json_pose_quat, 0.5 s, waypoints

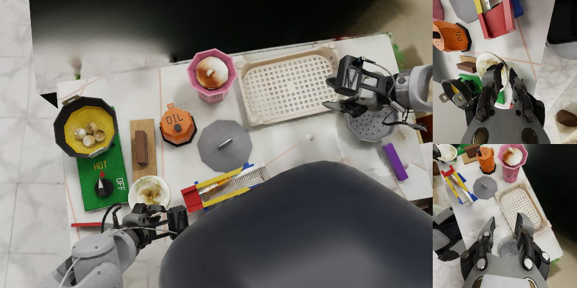R 327 -321 210, 48 57 -67, 77 -64 0, 43. L 276 133 74, 25 -42 -87, -88 28 -39, 11. Camera 181 19 1011, 19 -9 -98, -44 -90 0
{"right": {"position": [0.327, -0.321, 0.210], "rotation": [0.173, -0.827, -0.386, -0.370], "gripper": 0.043}, "left": {"position": [0.276, 0.133, 0.074], "rotation": [0.014, 0.543, -0.800, 0.255], "gripper": 0.011}}

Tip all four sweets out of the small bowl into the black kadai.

{"right": {"position": [0.327, -0.322, 0.210], "rotation": [0.173, -0.827, -0.387, -0.370], "gripper": 0.044}, "left": {"position": [0.271, 0.133, 0.052], "rotation": [0.016, 0.543, -0.800, 0.253], "gripper": 0.000}}
